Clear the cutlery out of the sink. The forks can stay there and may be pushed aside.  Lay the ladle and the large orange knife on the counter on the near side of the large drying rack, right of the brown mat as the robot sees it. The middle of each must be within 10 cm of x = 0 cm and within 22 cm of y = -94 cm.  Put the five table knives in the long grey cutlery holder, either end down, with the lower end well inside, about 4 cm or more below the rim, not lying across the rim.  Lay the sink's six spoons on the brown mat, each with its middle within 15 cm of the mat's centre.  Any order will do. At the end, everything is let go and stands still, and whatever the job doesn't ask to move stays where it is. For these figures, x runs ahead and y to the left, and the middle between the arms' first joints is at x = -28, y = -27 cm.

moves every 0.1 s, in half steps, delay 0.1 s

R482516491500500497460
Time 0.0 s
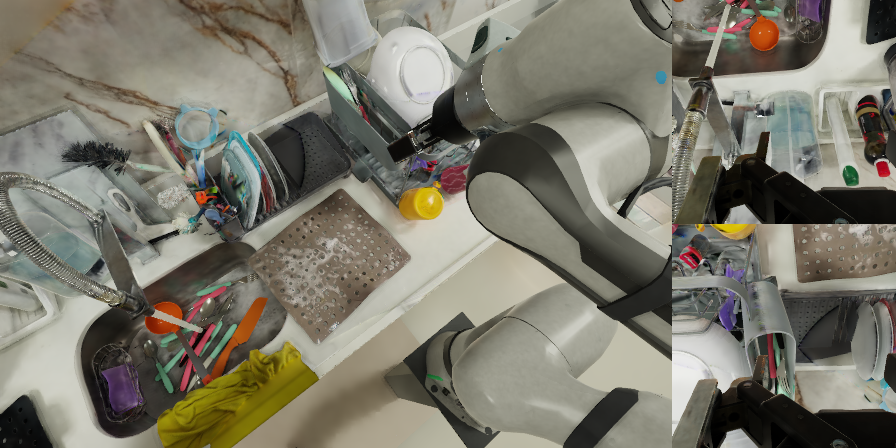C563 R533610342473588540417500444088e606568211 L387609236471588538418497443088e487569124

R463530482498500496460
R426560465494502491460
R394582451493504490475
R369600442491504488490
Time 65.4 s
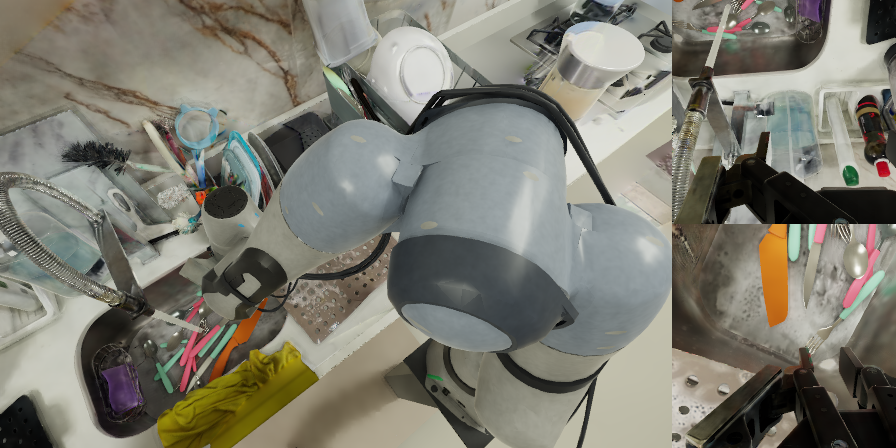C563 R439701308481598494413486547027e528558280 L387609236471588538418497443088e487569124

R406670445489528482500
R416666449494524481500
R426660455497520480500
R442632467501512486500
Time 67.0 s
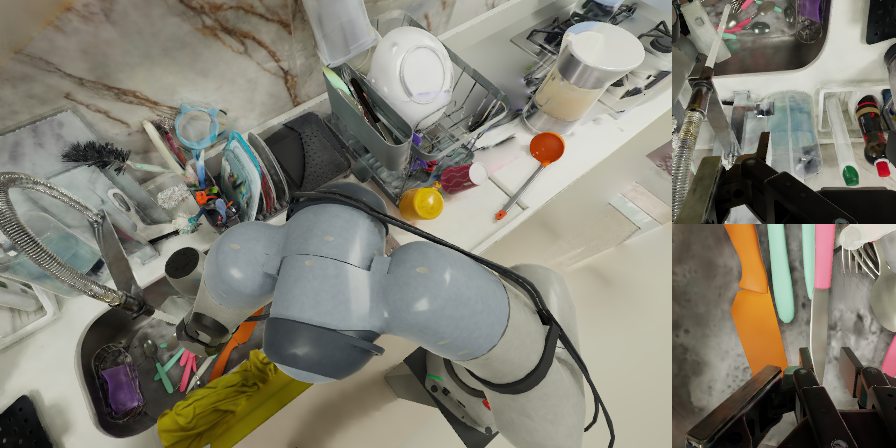C563 R422737296495600494421500562027e500588276 L387609236471588538418497443088e487569124

R500494500
R501494498
R503494500
R504494498
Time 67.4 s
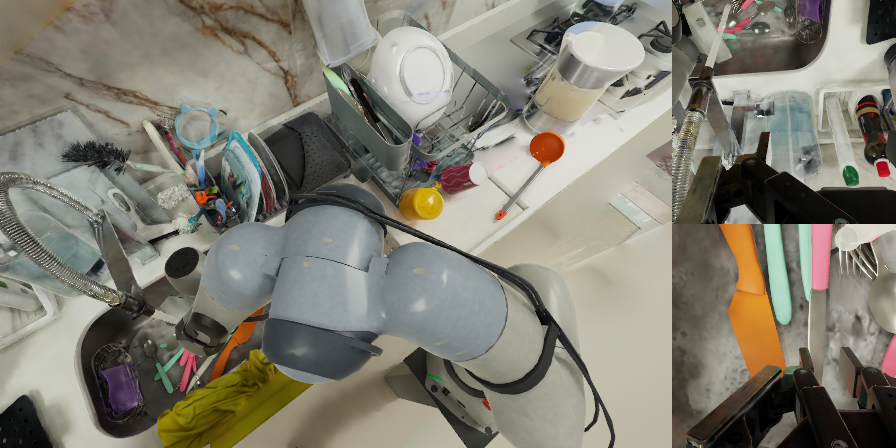C563 R422738296495600494422500562027e500588276 L387609236471588538418497443088e487569124

R504494498
R504494498
R504496498
R504496498
R500518500
R497540500
R496562499
R491582498
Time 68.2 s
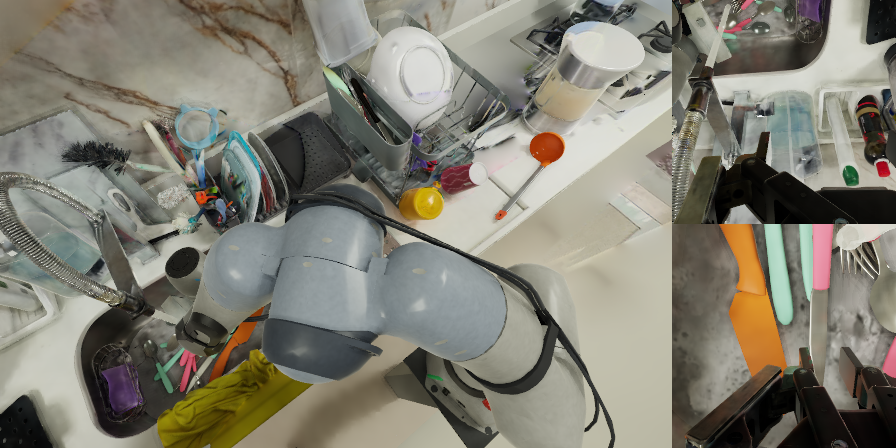C563 R422739296495600493422501563027e499589276 L387609236471588538418497443088e487569124

R486578499
R480568500
R477554500501498506500
R477542500501498506500
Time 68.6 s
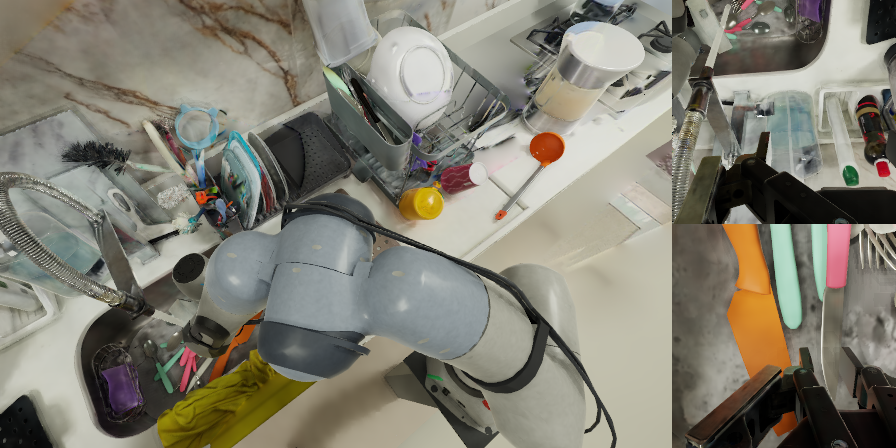C563 R423747295497600493422502563027e497595277 L387609236471588538418497443088e487569124

R478534499501498506500
R480532500501498506500
R481534498501498506500
R483536500501498506500
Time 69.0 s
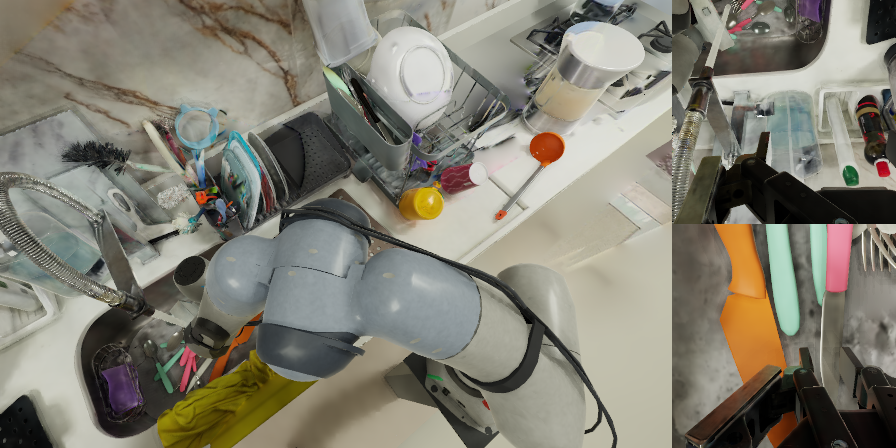C563 R423750295497600493422502563027e496598277 L387609236471588538418497443088e487569124

R483532500501498506500
R484528501501498506500
R484522501501498506500
R486520499501498506500
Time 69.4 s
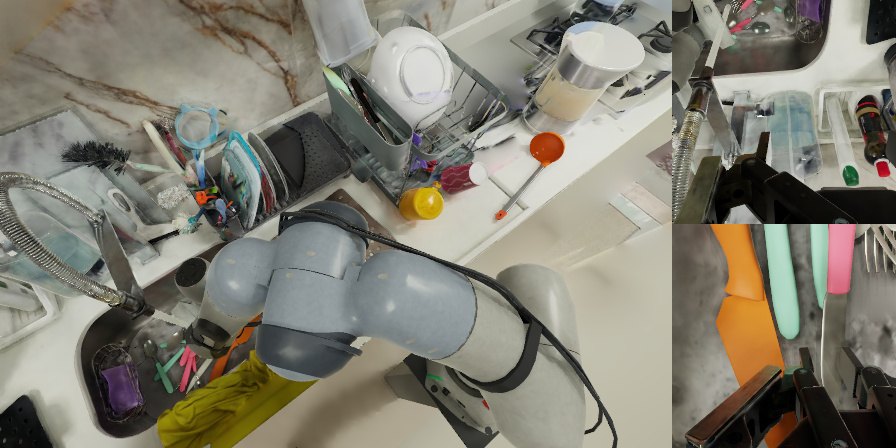C563 R422752295497600493422502563027e495599277 L387609236471588538418497443088e487569124

R486518499501498506500
R486518499501498506500
R488518499
R493516500
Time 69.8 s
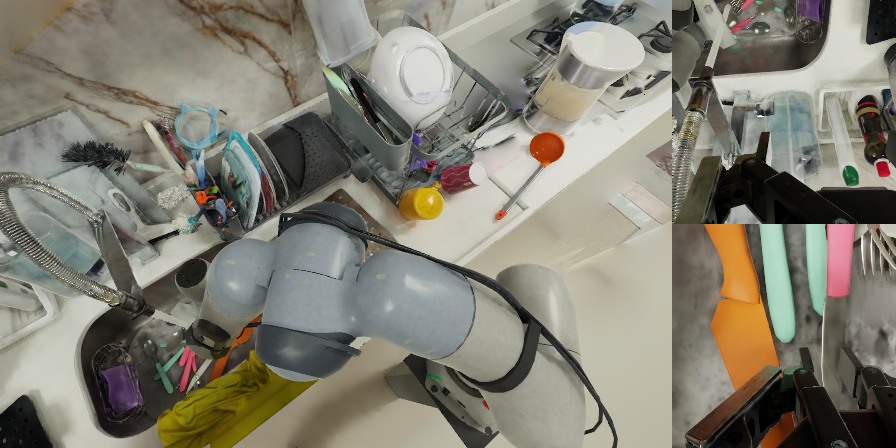C563 R421752295496600494422500562027e495600277 L387609236471588538418497443088e487569124

R498516499
R501514498
R503514500
R504514498
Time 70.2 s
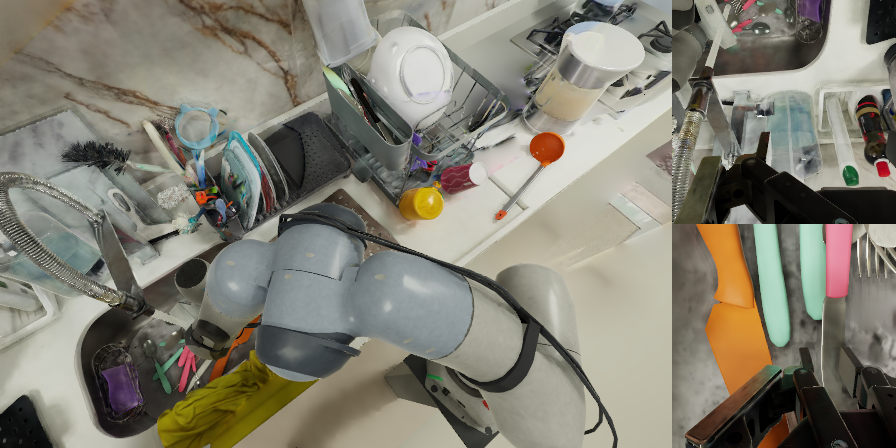C563 R420752295495600494421500562027e495601277 L387609236471588538418497443088e487569124

R504514498
R504514498
R504514498
R504514498
R504514498
R504514498
R504514498498500499508
R504514498498500499508
R504514498498500499507
R504514501
R504512501
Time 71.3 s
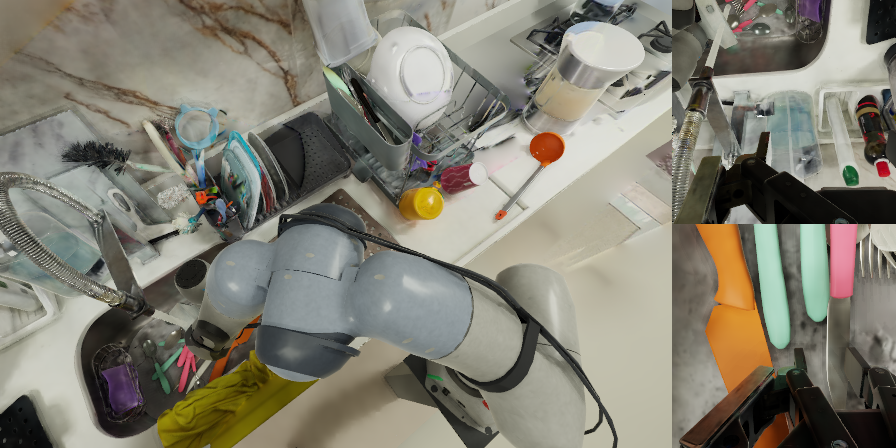C563 R420752295495600494421500562036e495601277 L387609236471588538418497443088e487569124

R504512501
R504512501
R506512502
R506512502
R506512502
R506496502
R508480503
R509466504
R509454504
R511454506
R512456504
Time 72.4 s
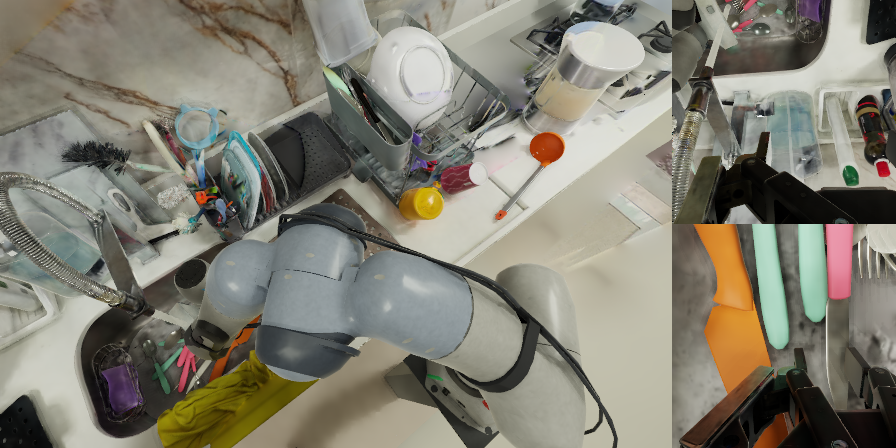C563 R419752295494600494421499562036e495601277 L387609236471588538418497443088e487569124

R515460504
R518464503
R520466503
R519468502
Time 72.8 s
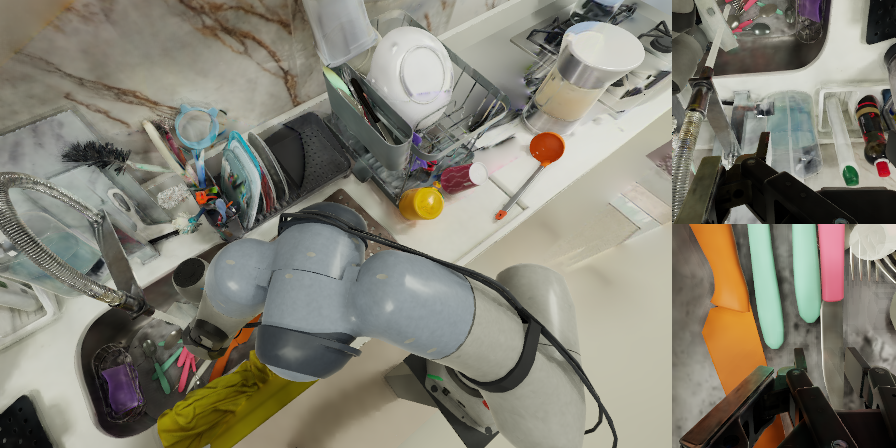C563 R419750295494600494421499562036e495599277 L387609236471588538418497443088e487569124

R516472502
R509480502
R504492501
hold
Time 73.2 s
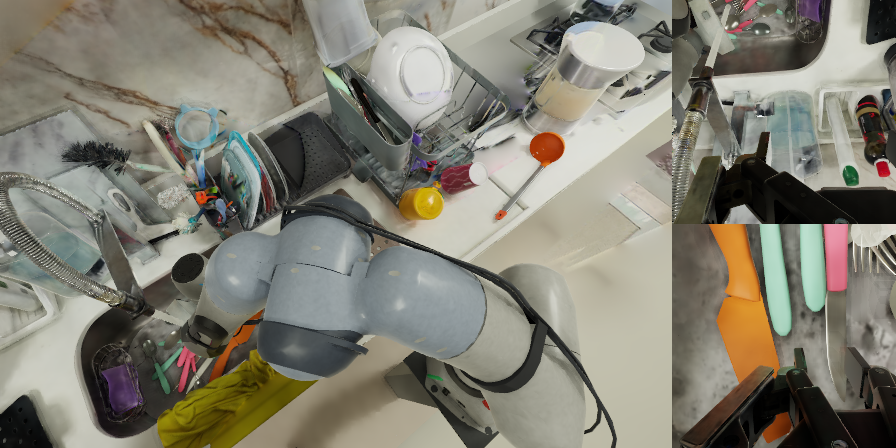C563 R421746296495600493421500562036e497596277 L387609236471588538418497443088e487569124

R497508500
R496508502
R494508501
R493508502
R493508502
R493508502
R493508502
R493506502
R493506502
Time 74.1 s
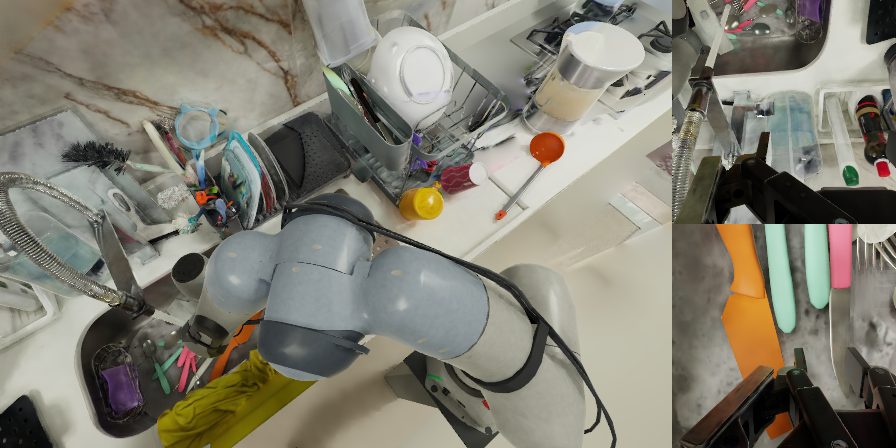C563 R422746295496600493421501562036e497595277 L387609236471588538418497443088e487569124

R492504501
R493502502
R494502501
hold
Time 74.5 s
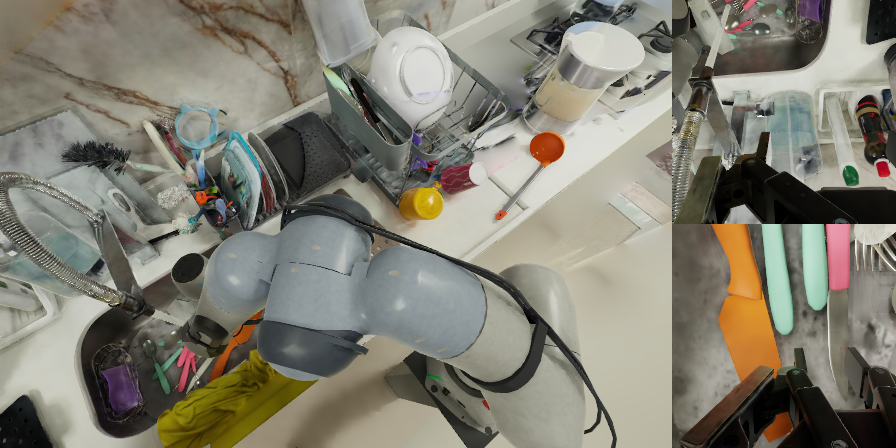C563 R421747296495600493421501562036e497596277 L387609236471588538418497443088e487569124

hold
hold
hold
R487508498496492505500
R471516496492482507500
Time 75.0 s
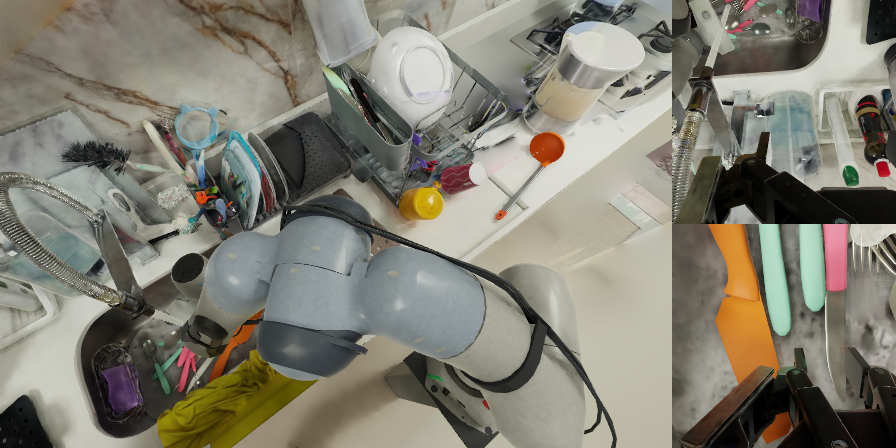C563 R421747296495600493421500561036e497596277 L387609236471588538418497443088e487569124

R469522494491482506500
R471526496491488506500
R482526497493494502500
R489522494494496501500
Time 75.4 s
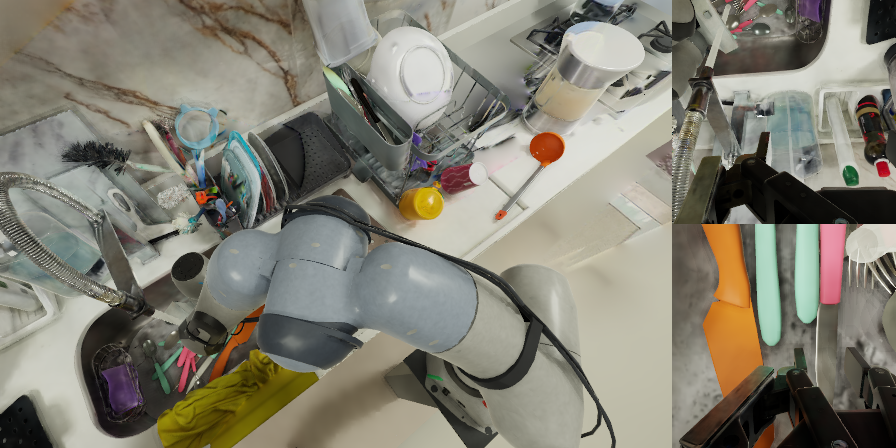C563 R417749296493599491417499555036e496600279 L387609236471588538418497443088e487569124

R493520492
R494516491
R493516492
R495516494
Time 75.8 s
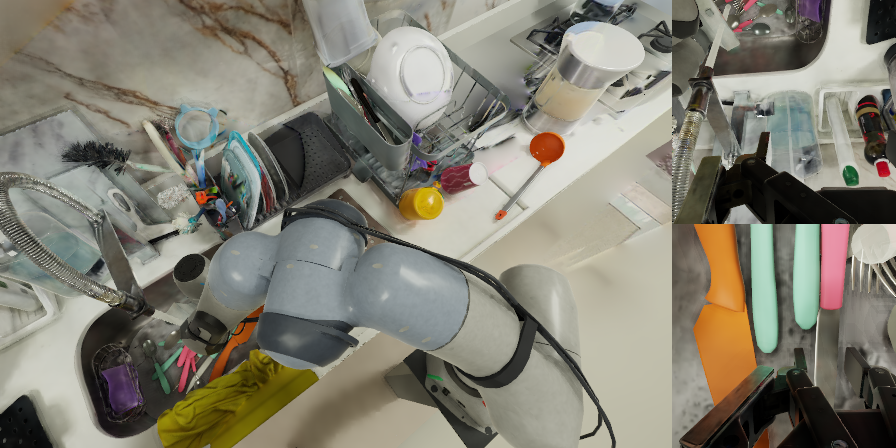C563 R416753295493599490416499554036e495603280 L387609236471588538418497443088e487569124

R495512494
R496506495
R496502495
R499502494
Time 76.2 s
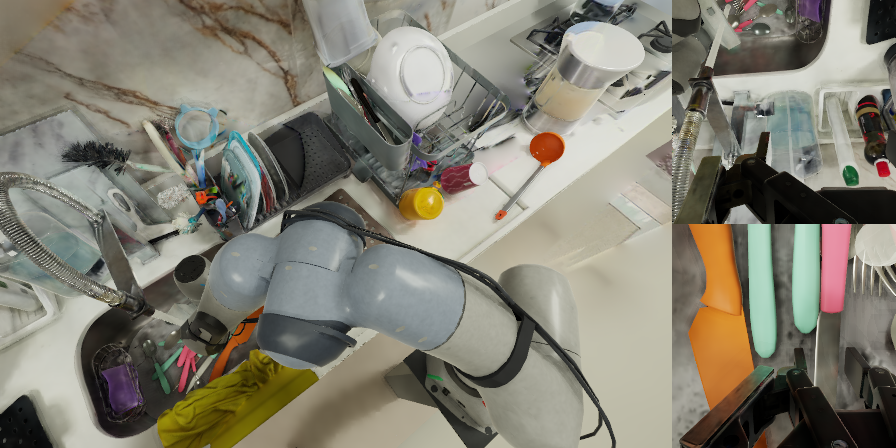C563 R416754295493599490416499554036e495604280 L387609236471588538418497443088e487569124

R499502494
R499502494
R499502494
hold
hold
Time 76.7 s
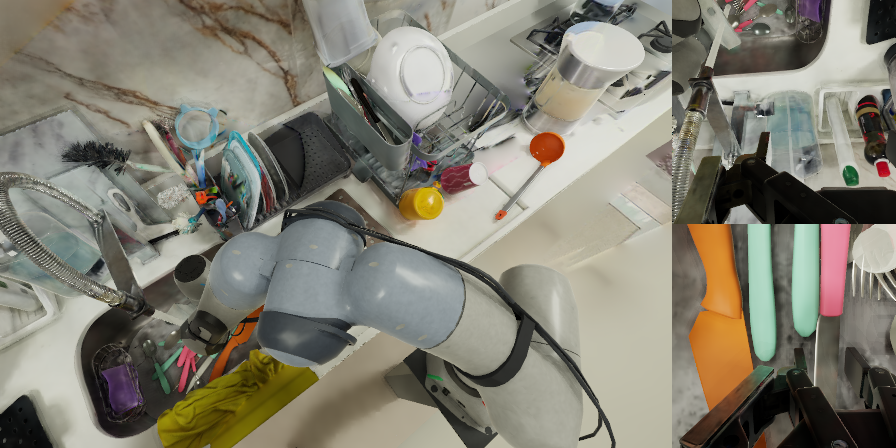C563 R416754295492599489416500554036e495605280 L387609236471588538418497443088e487569124

hold
hold
hold
hold
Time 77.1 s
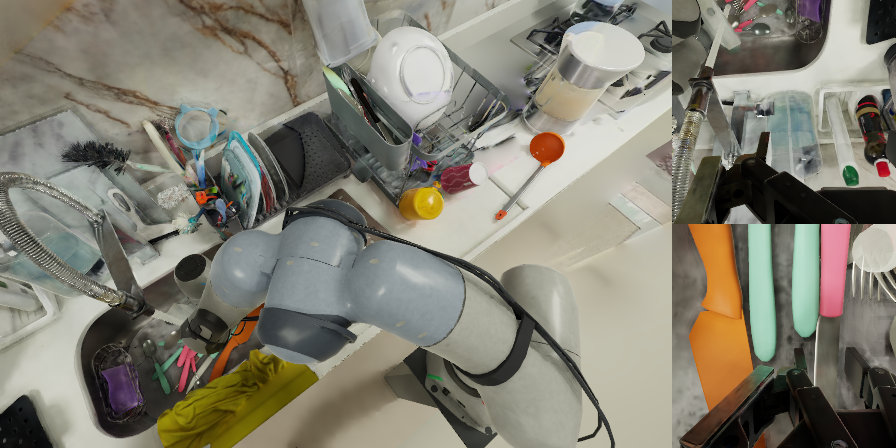C563 R416754295492599488416500554036e495605281 L387609236471588538418497443088e487569124

R503502500500500500465
R503502500500502500465
R503502500500502500467
R507504498498502499483
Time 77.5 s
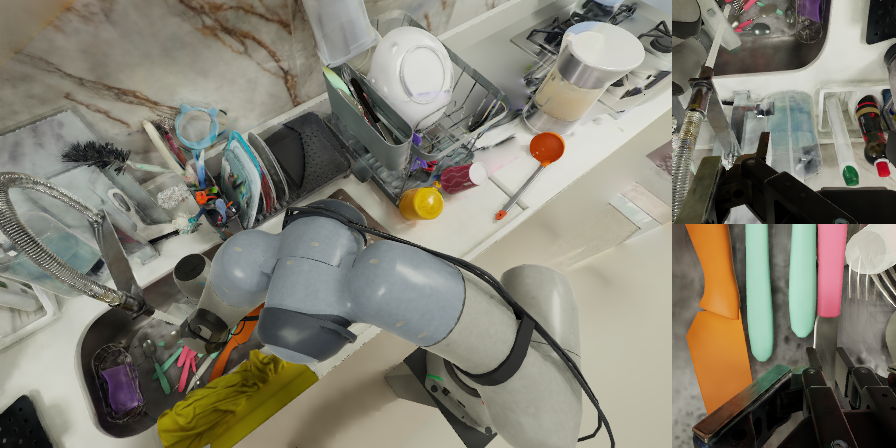C563 R415754295492599489416499554016e495605281 L387609236471588538418497443088e487569124

R507504498498502499484
R507504498500502497484
R507504498500500497484
R507504498
R507504498
R507504498
R507504498
R507504498
R507504498
R507504498
R507504498
R507504498
R507504498
R507504498
R507504498
R507504498
R507504498
R507504498
R507504498
R507504498
R507488498
R507472498501500498490
R508452499503496500490
R510430500503494502490
R510420500505490504490
R510410500504488505490
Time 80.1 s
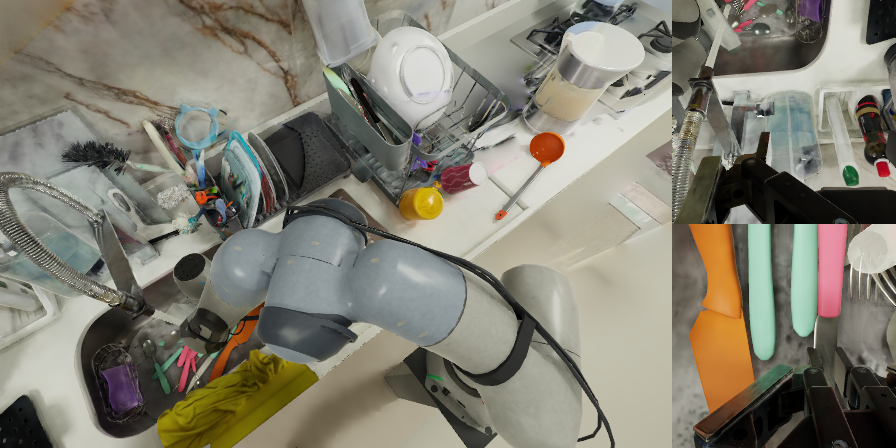C563 R415753295492599488415499553016e495603281 L387609236471588538418497443088e487569124

R509422502504490505490
R509436502504492505490
R508452503503494502490
R508460503
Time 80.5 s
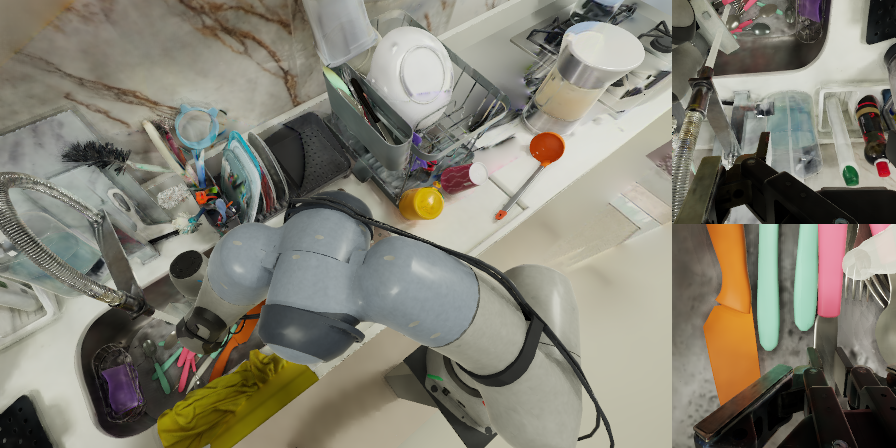C563 R416747294492599489414498551016e497598281 L387609236471588538418497443088e487569124

R504464505
R504462505
R501464506
R501470506
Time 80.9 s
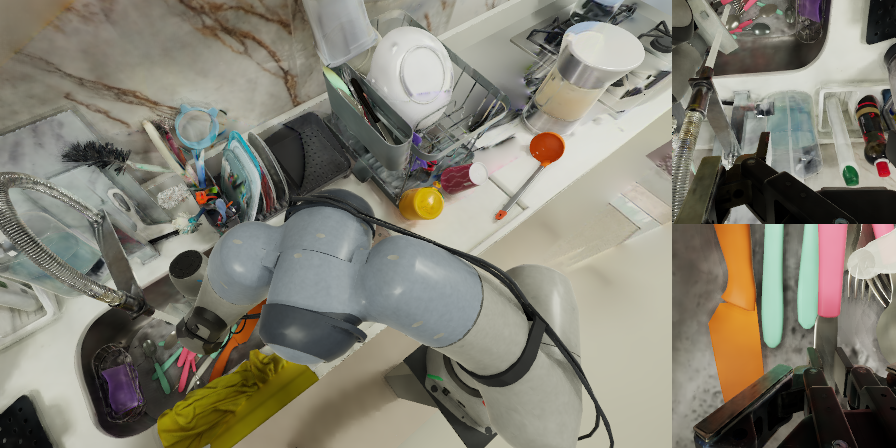C563 R416745294492599489413498549016e497597281 L387609236471588538418497443088e487569124

R502482504
R502496504
R502506504
R499510504
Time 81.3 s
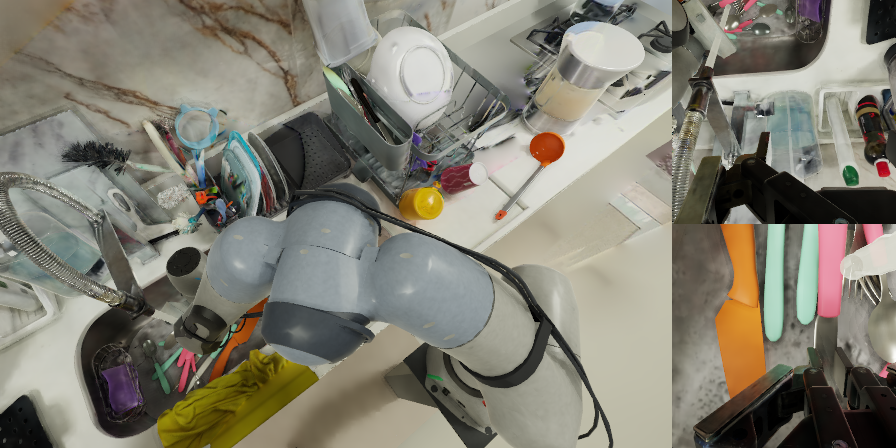C563 R417741294491599489413497549016e499593280 L387609236471588538418497443088e487569124

R496508505
R493508502
R492506501
R493506500
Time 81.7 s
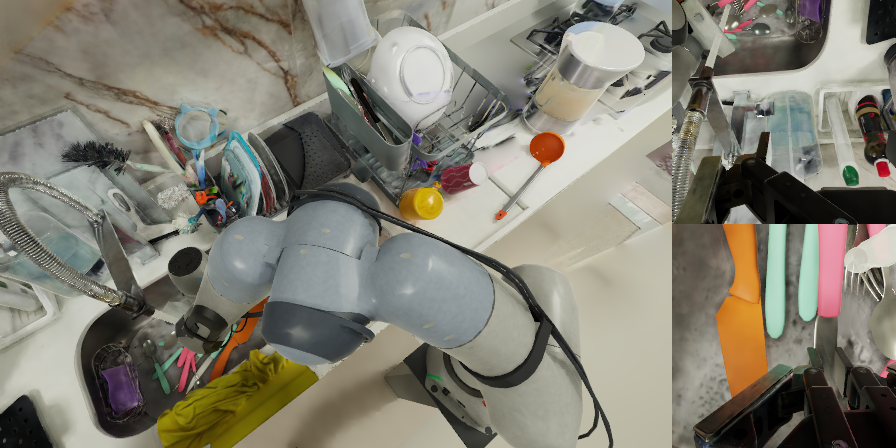C563 R417742295491599490413497549016e499593280 L387609236471588538418497443088e487569124

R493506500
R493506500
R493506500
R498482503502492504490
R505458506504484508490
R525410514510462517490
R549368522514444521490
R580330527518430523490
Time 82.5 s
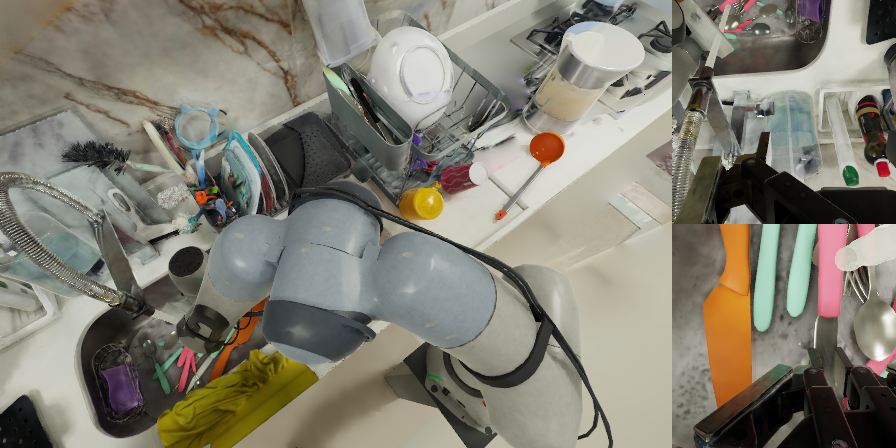C563 R415738297486599493408489537016e501590281 L387609236471588538418497443088e487569124

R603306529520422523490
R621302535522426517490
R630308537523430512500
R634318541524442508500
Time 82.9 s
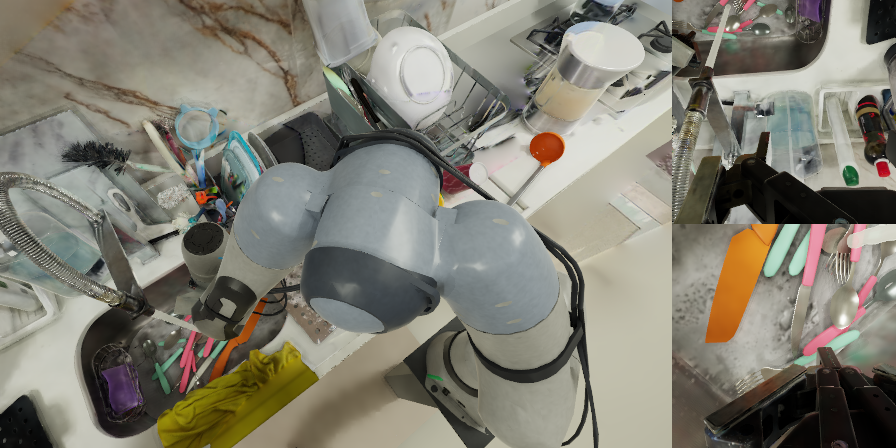C563 R423714305475597497403475498000e514572285 L387609236471588538418497443088e487569124

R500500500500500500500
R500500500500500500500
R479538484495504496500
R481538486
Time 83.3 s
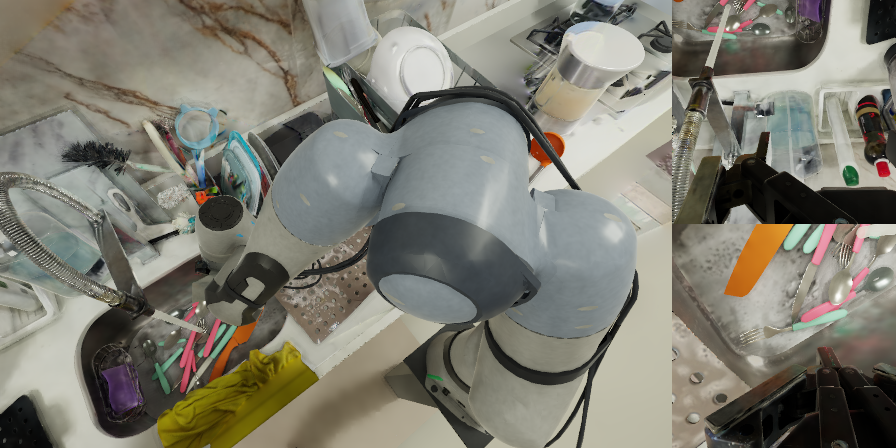C563 R430700309472596499406472483000e526561285 L387609236471588538418497443088e487569124

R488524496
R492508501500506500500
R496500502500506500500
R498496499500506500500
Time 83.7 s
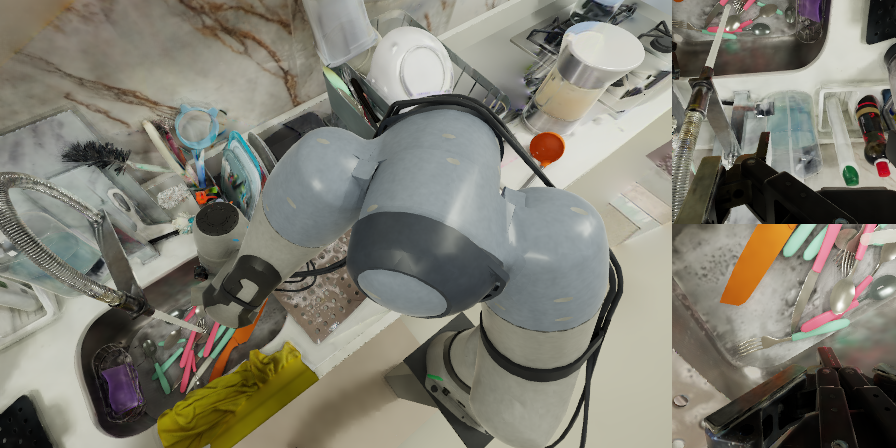C563 R428705308472596497405472483000e523564287 L387609236471588538418497443088e487569124

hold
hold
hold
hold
